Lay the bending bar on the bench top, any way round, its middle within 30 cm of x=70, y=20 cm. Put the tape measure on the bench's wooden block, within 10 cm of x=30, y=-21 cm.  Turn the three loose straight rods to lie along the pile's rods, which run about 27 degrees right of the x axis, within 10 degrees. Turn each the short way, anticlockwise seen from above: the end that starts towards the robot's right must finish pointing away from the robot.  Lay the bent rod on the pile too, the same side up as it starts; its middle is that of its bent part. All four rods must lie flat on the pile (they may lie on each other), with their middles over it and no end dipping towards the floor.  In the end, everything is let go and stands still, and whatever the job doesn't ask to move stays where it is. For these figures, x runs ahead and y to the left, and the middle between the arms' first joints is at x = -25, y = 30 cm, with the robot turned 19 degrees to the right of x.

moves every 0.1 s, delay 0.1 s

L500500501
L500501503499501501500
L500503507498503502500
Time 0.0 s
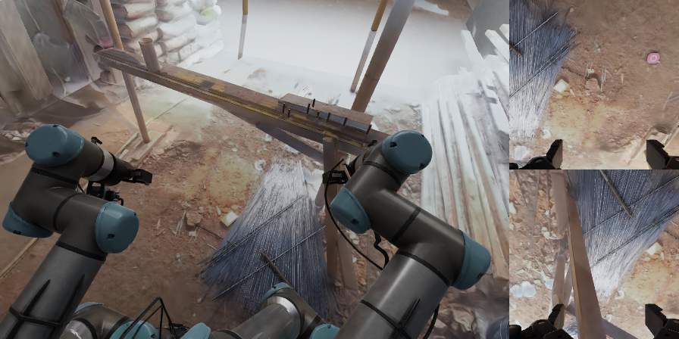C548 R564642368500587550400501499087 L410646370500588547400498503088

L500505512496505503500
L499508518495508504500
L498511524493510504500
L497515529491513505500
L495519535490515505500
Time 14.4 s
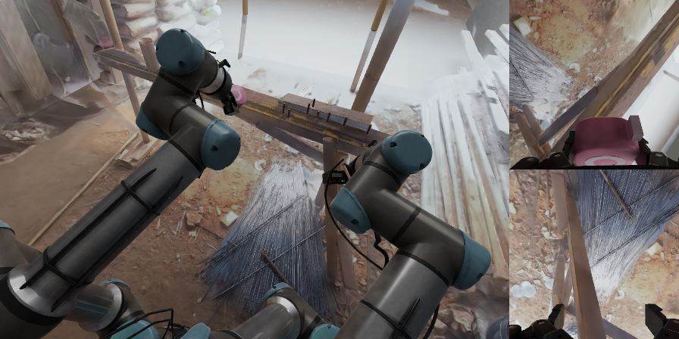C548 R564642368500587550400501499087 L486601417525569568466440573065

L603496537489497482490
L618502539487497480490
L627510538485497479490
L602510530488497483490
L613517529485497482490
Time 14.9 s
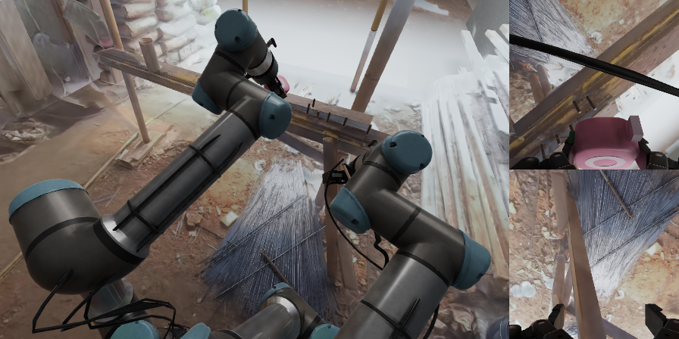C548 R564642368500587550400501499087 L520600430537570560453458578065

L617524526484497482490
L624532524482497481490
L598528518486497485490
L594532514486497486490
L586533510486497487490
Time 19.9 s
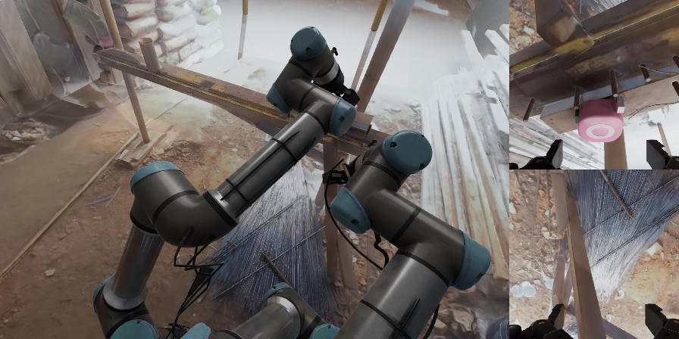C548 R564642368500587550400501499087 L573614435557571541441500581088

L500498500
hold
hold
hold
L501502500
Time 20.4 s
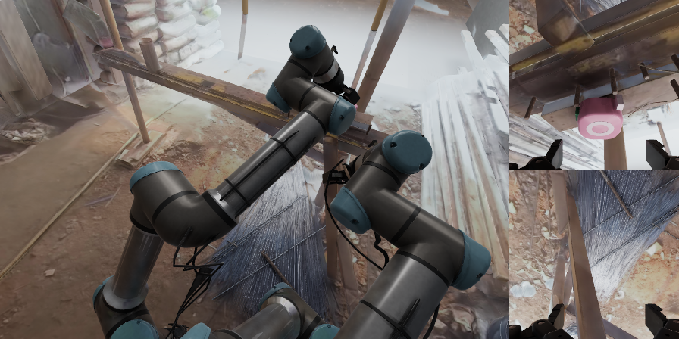C548 R564642368500587550400501499087 L572613435557571542441500581088

L501503500
L501503500
L501503500
L499504498500501501500
L495505493500504502500
L489507483501507505500
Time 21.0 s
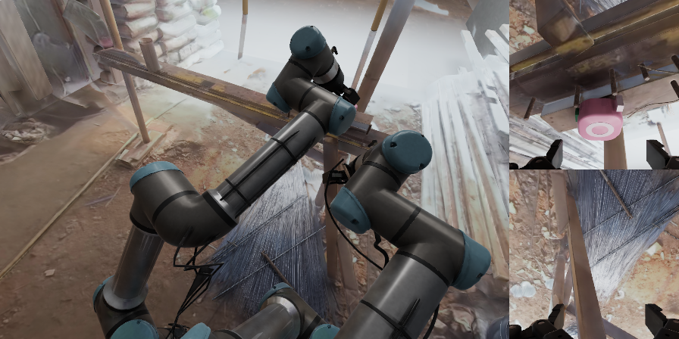C548 R564642368500587550400501499087 L573614435557571542441500581088

L479509471501512507500
L469513459502516510500
L459520446501521512500
L450528435501525514500
L441535424501528514500
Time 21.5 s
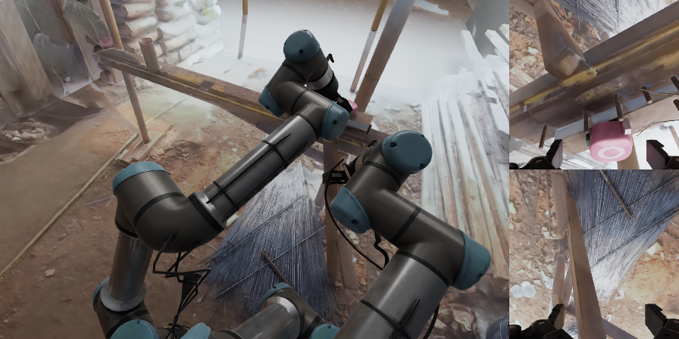C548 R564642368500587550400501499087 L566618426555576535452495588088

L433542416501531514500
L426548409500532514500
L421553405500533513500
L438542426500525509500
L436544426499525508500
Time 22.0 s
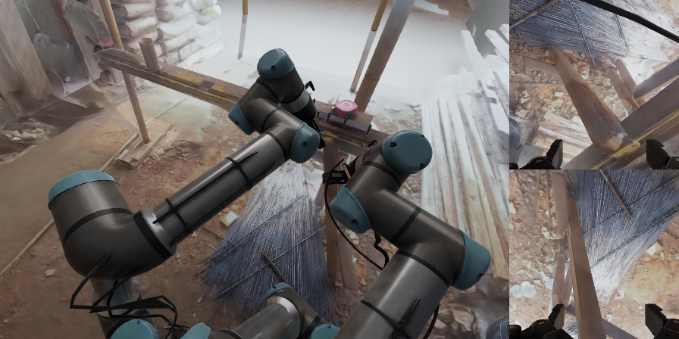C548 R564642368500587550400501499087 L548631401552584518482490598088

L436547426499525507500
L433551423498525507500
L433552424498525506500
L438549430498523505500
L448542441499519503500
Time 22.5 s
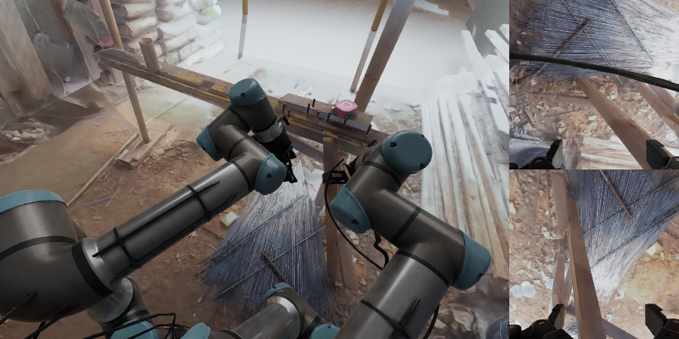C548 R564642368500587550400501499087 L529646379548588504509491599088

L460531455499514502500
L474520471499509501500
L484511483500505501500
L492505491
L495501495
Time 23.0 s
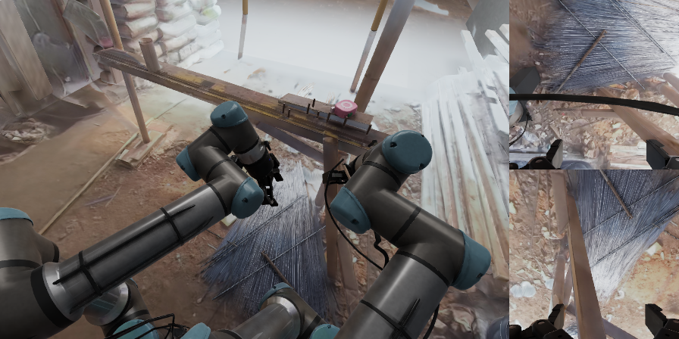C548 R564642368500587550400501499087 L518655366545589496523493597088

L498499497
L499499498
L499498499
hold
hold
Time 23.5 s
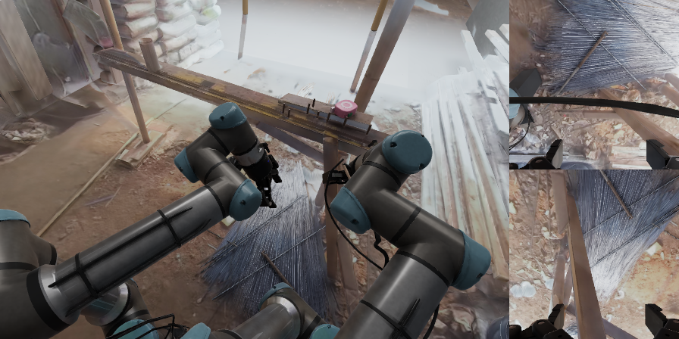C548 R564642368500587550400501499087 L517656365545589496524492597088

L503503501500501499500
L513512505499502499500
L527527509498505499500
L544547514497508498500
L560569518496511498500
L573592519496514497500
L582615517495517496500
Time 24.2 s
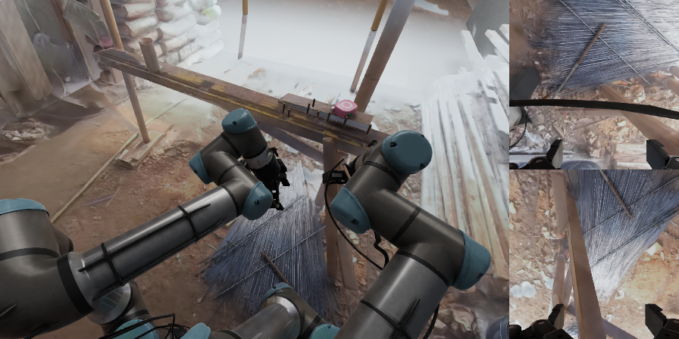C548 R564642368500587550400501499087 L526665368546588492530494595088

L565595512496514497500
L566611508496516496500
L565628502495517495500
L550605500496514496500
L551626493495516495500
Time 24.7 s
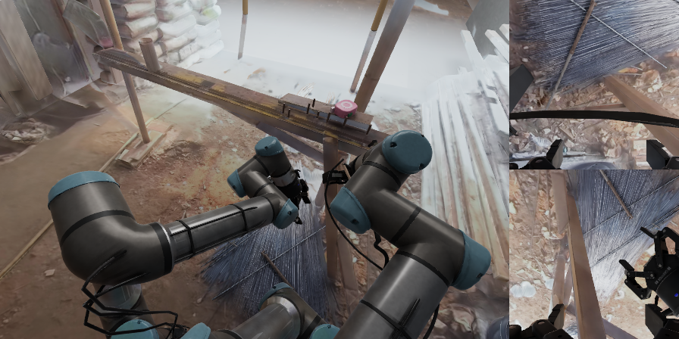C548 R564642368500587550400501499087 L547697372547586480545496589088

L535595493496511496500
L535617486495514495500
L531638477495516494500
L524615479496513495500
L518632470495515494500
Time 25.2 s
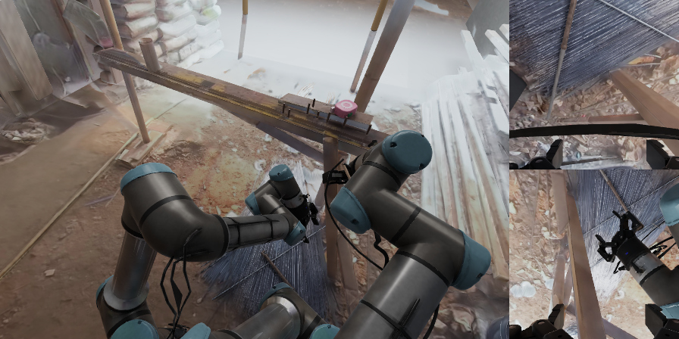C548 R564642368500587550400501499087 L560731370548582469557498582088

L510598476496511496500
L504614467496513495500
L497625459495514494500
L495602465496511495500
L488610457495512494500
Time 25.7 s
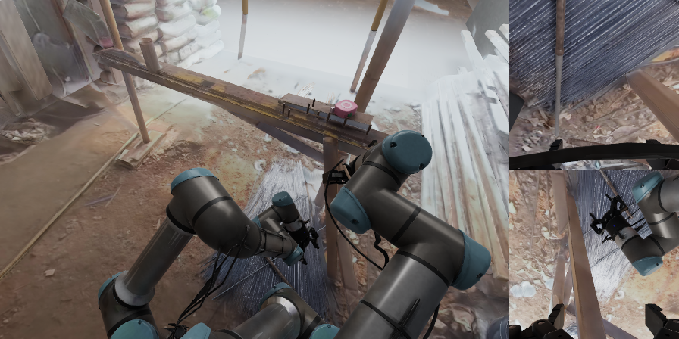C548 R564642368500587550400501499087 L563765361547578459568497573088

L481609453495512494500
L476608449495512493500
L472601450495511494500
L473585455496509494500
L477563465497507496500
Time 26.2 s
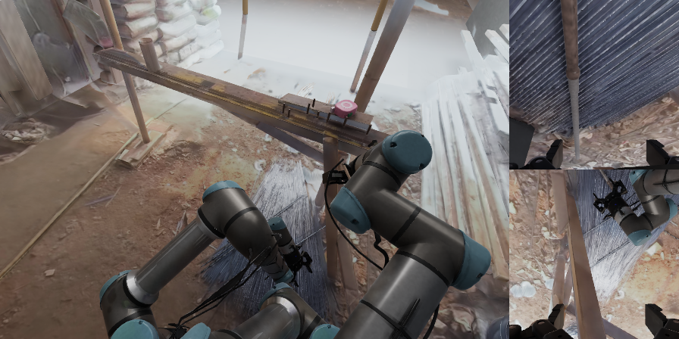C548 R564642368500587550400501499087 L559797348546573450576496565088

L484541477498505497500
L490524486499503498500
L494513492
L497507496
L498504498
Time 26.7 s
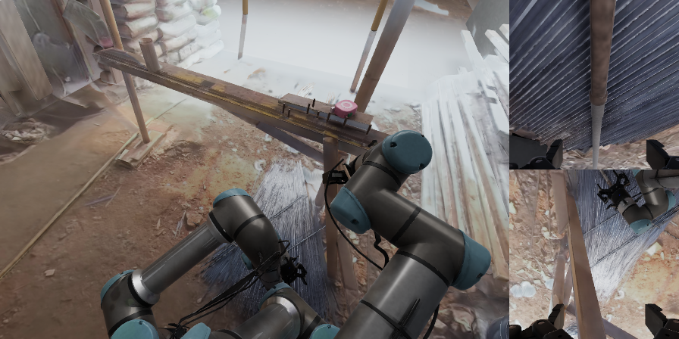C548 R564642368500587550400501499087 L554809341546571446579495561088

L498503498
L499502499
hold
hold
hold
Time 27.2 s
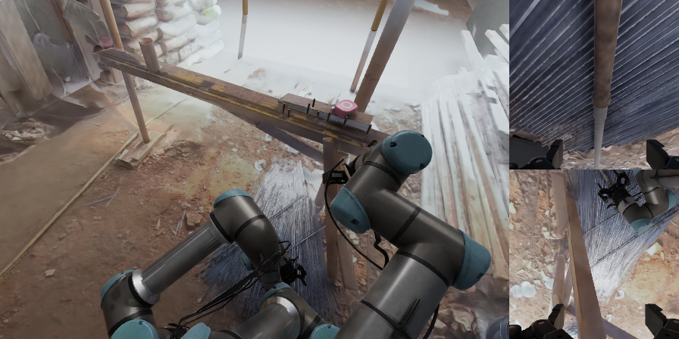C548 R564642368500587550400501499087 L554810340546571446579494561088

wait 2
L501505500500500501471
L501510499500500501471
L502515499500500501460
L502519499500500500460
L502521499500500500461
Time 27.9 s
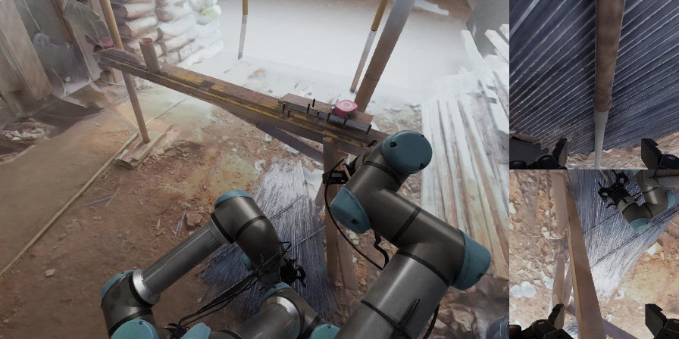C548 R564642368500587550400501499087 L554812340546571446579495561072

L501521499500500500476
L501519500500500500487
L501516500500500500493
L501513500
L500511500
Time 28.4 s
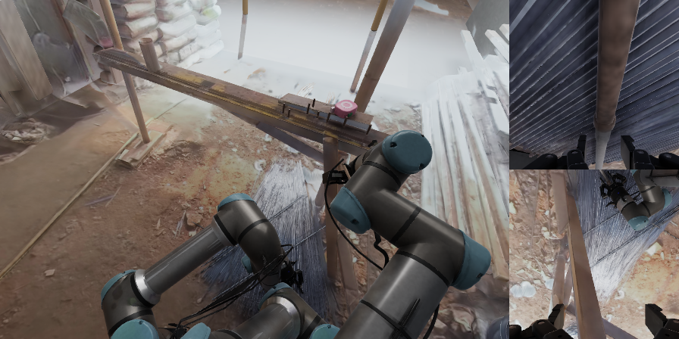C548 R564642368500587550400501499087 L554817340546571446579495561040

L500508500500500500479
L500505500500500500479
L500503500500500500479
hold
L501499500500500500468
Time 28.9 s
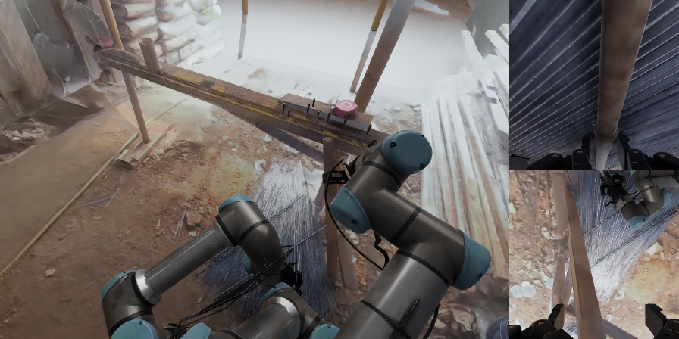C548 R564642368500587550400501499087 L554820340546571446579495561026

L501498500500500500481
L501495500500500500481
L501493500500500500481
L500488500500500500485
L501483501500500499485
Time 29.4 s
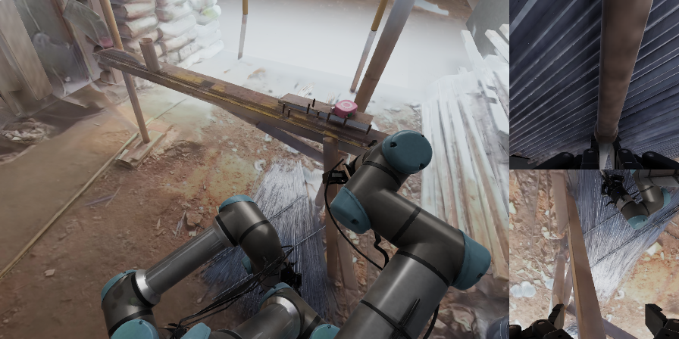C548 R564642368500587550400501499087 L554820339545571446579496561015

L502479501500500499485
L502477501
L501475501
L501475501
L501480501
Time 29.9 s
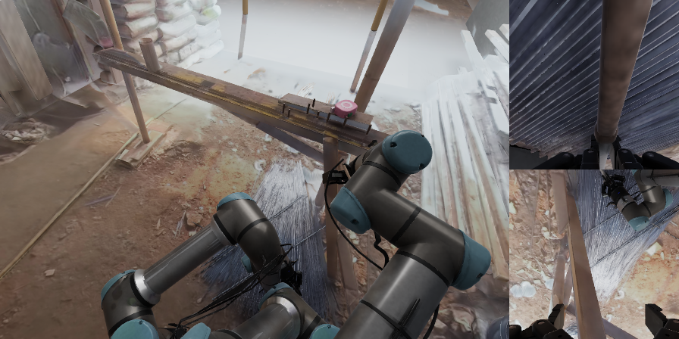C548 R564642368500587550400501499087 L554815339546571446579495561015

L501485501
L501490501
L501493501
L501495501
L501497501
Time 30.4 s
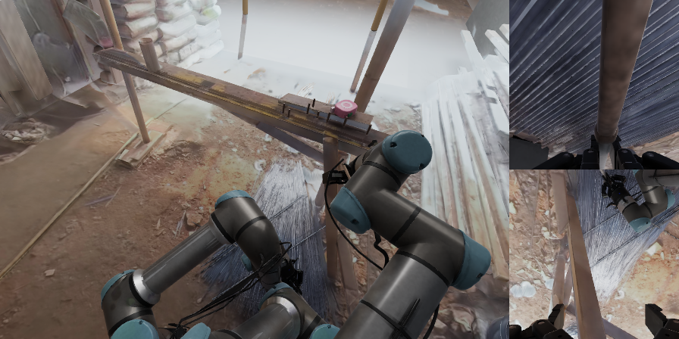C548 R564642368500587550400501499087 L554811339546570446579495561015

hold
hold
hold
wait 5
L499502500
hold
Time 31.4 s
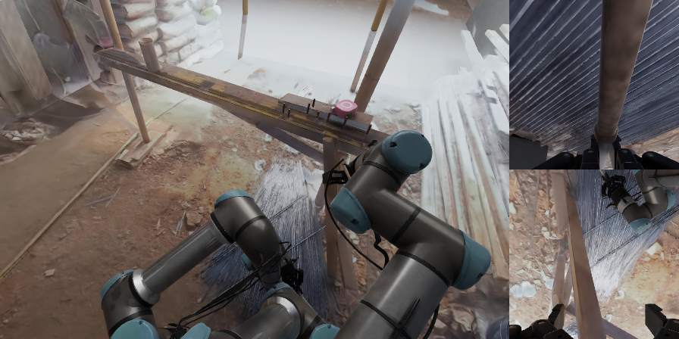C548 R564642368500587550400501499087 L555810340546570446579495561015

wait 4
L501497501
L503490504501499501490
L507479510502497501490
L511463517504495501490
L514447523505493501490
L516430529506491502490
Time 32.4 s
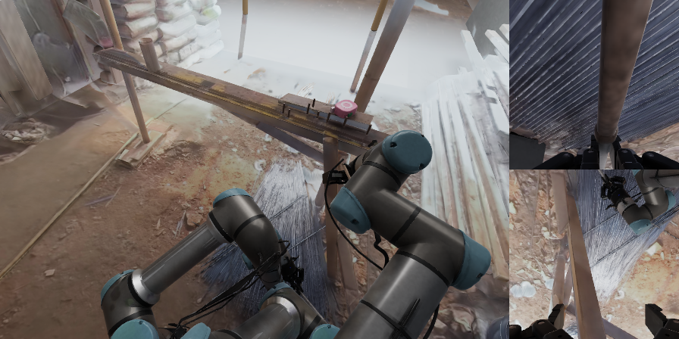C548 R564642368500587550400501499087 L556807342546572448578495562015

L516415534507489502490
L515400538509487502490
L511386540510485502490
L506374541510482501490
L502399532508486501490
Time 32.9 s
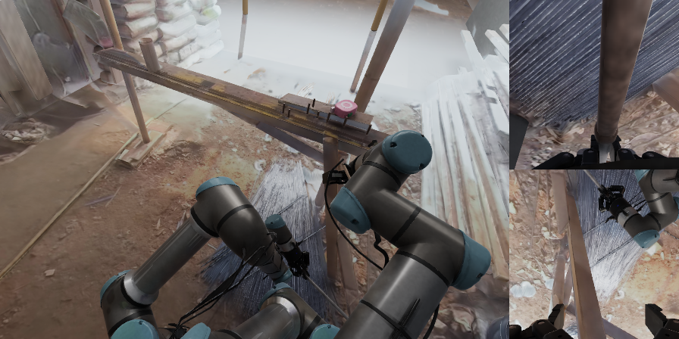C548 R564642368500587550400501499087 L560781352550576459571491570015

L496392531508484500490
L489384530509482499490
L480368530510479499490
L482393523508483499490
L473385521508481498490
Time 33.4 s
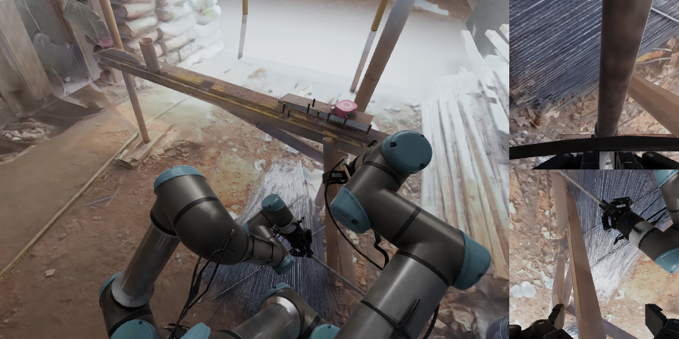C548 R564642368500587550400501499087 L559751361555579474559485579015

L463380518508479497490
L468404514506483497490
L457394512507480496490
L447388509507478495490
L434379507508475493490
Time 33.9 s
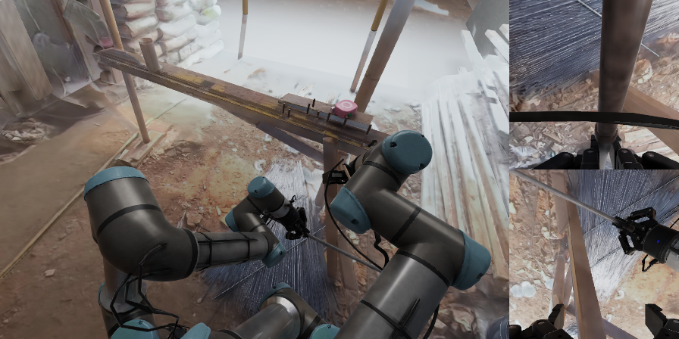C548 R564642368500587550400501499087 L549715367560579493540477589015

L444403504507480494490
L435402501507478493490
L427405497506477491490
L416402494506474490490
L431424494505479491490
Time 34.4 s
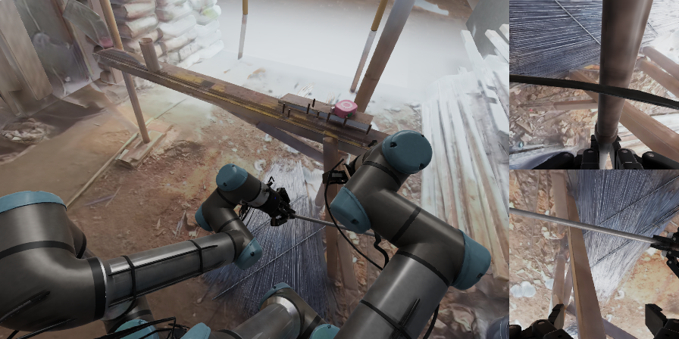C548 R564642368500587550400501499087 L531683368565575514517468593015

L425427491505478490490
L421432489505478489490
L414433487505477488490
L409436485505476486490
L408443484504476486490
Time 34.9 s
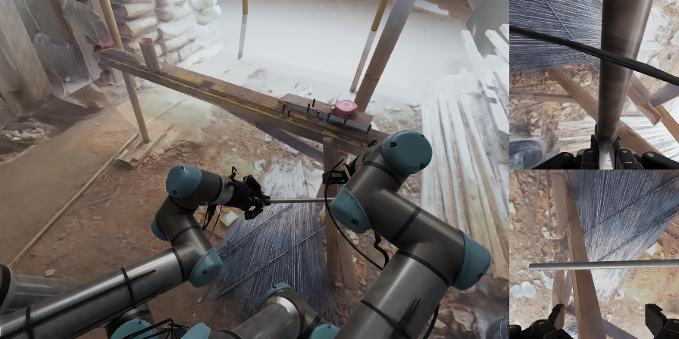C548 R564642368500587550400501499087 L507660365567567533491463592015

L411451483504477485490
L417460484503479486490
L425468485503481487490
L434475486502484488490
L444481488502486489490
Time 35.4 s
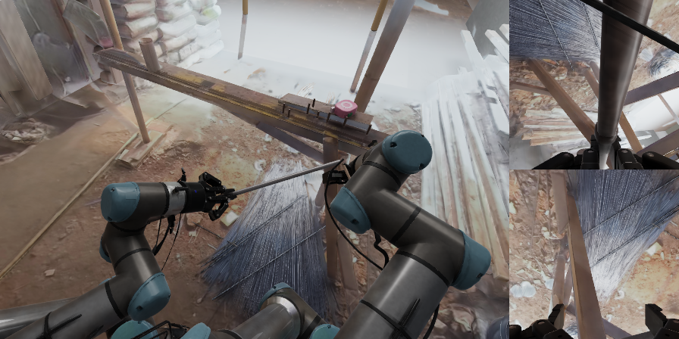C548 R564642368500587550400501499087 L482646360566556551465462586015

L456486491501489491490
L468491493501492494490
L480494496501495496490
L488497498501497498490
L494498499
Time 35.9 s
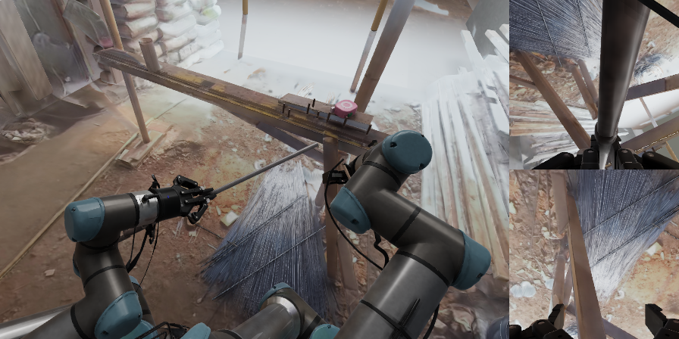C548 R564642368500587550400501499087 L470642357564549559453464581015

L497499499
hold
hold
hold
L501498501
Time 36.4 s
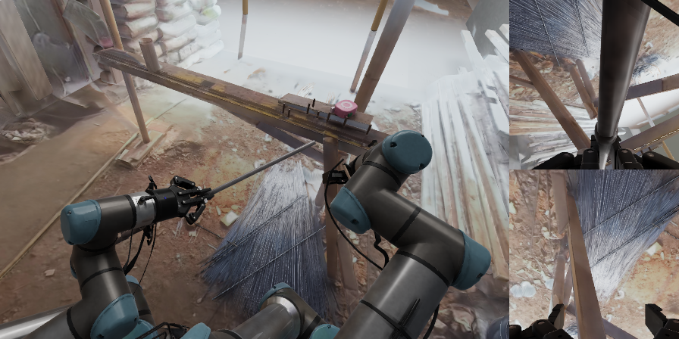C548 R564642368500587550400501499087 L468642357564549560452464580015

L502493506498498499490
L503485513497495499490
L505474522495492499490
L508463533493488499490
L510454544491484499490
L513447555489480498490
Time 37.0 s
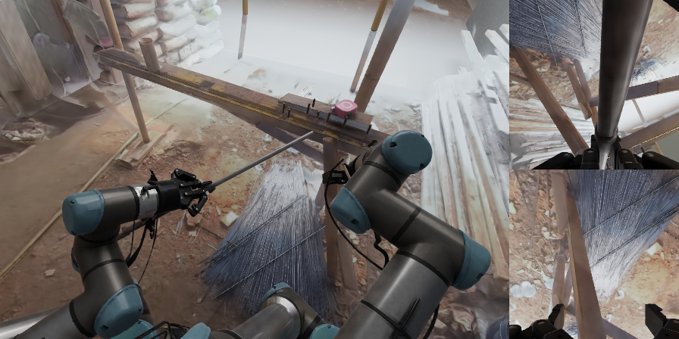C548 R564642368500587550400501499087 L469637361561550561447468579015

L516442566488477498490
L519440576488474497490
L521439587487471497490
L523441597487469496490
L523446606487467496490
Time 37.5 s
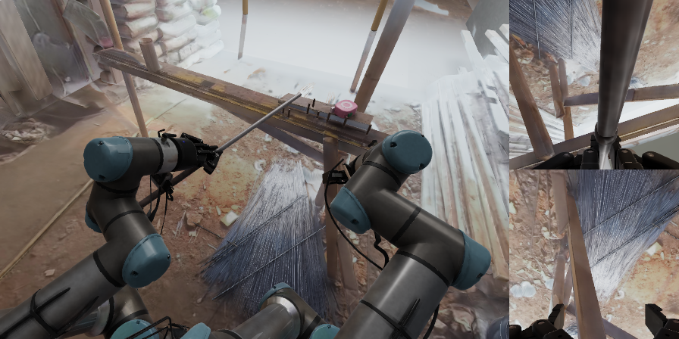C548 R564642368500587550400501499087 L474619381546557568429478567015

L523452614488465495490
L522461621489464495490
L519470625490463495490
L514481598493471496490
L511489599494471496490
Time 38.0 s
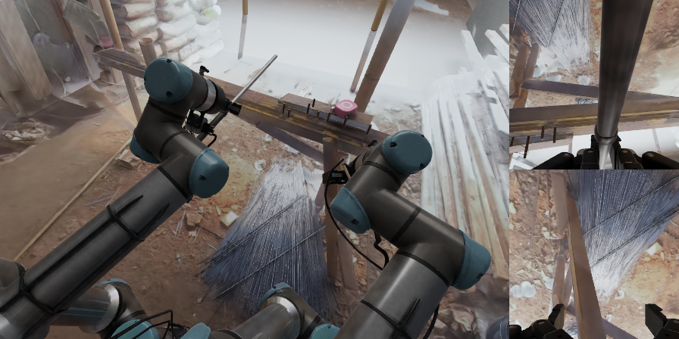C548 R564642368500587550400501499087 L481605414524564573409489540015

L508498601494471496490
L505505610495469496490
L501514615495467496490
L496522616496467496490
L491529611497467496490
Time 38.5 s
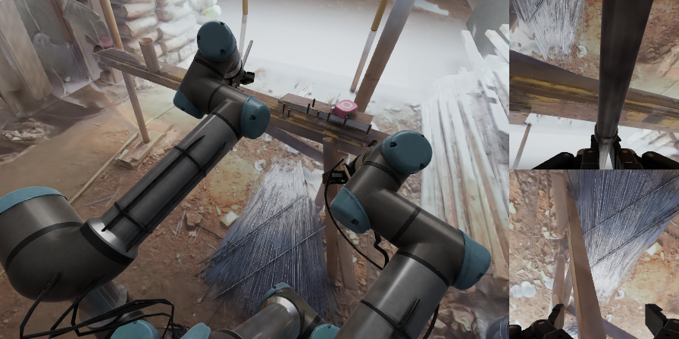C548 R564642368500587550400501499087 L483604442506568573401494514015

L487535604498469496490
L484539594499471497490
L482540583500474497490
L481539572501478498490
L481536559501481498490
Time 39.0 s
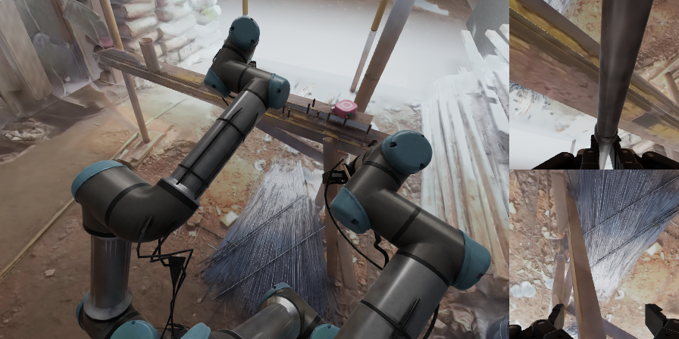C548 R564642368500587550400501499087 L480614475484570570402498479015

L483530547501485499490
L487523533501489499490
L491516522500493500490
L494510513500496500490
L496506507
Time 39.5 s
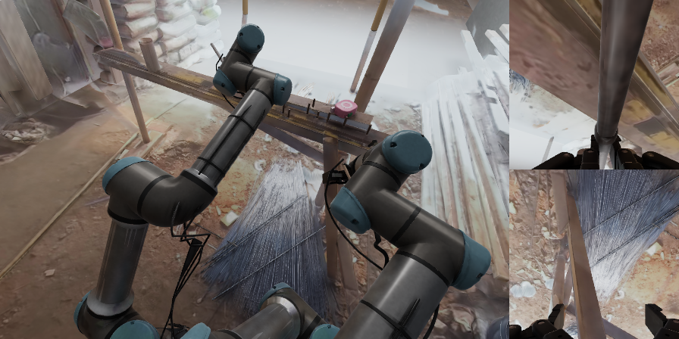C548 R564642368500587550400501499087 L476621488475569568406500466015

L496503504
L497502503
L497502502
L498502502
L498501501
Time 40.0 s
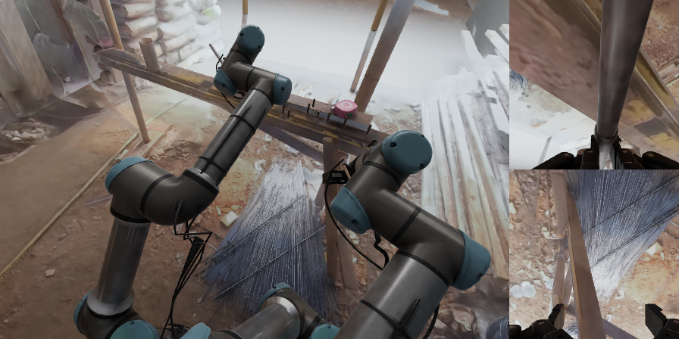C548 R564642368500587550400501499087 L475623489474569567407500464015

hold
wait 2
L501505500
L501510500
L501514500
L500516499
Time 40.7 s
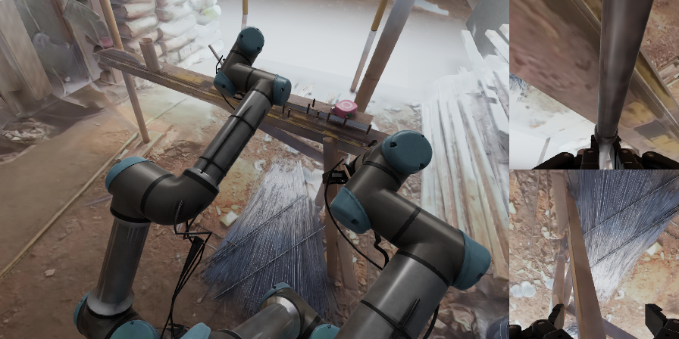C548 R564642368500587550400501499087 L475624490474569567407500464015

L500515498
L500517498
L500515499
L500512499
L500509499
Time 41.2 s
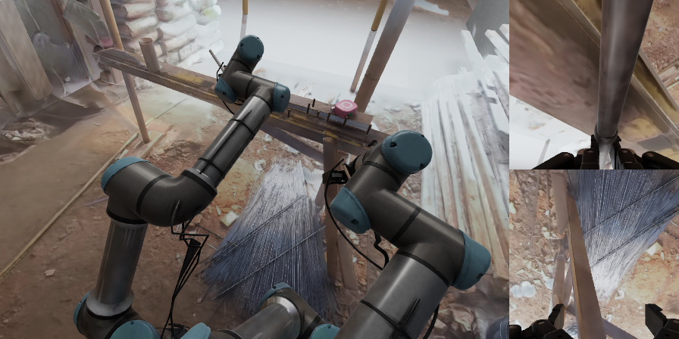C548 R564642368500587550400501499087 L475630490474569567407500464015

L500508499
L500504499
L500502499
L500499499500500500517
L500498498500500500517
